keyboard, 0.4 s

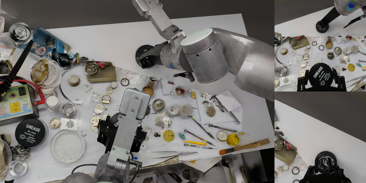R 101 665 290, -29 88 39, 80 0 60, 25. L 40 615 93, 16 77 62, 97 0 -25, 64. Camera 702, 11 96 27, 99 -12 0

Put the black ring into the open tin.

R> z13 L> x41
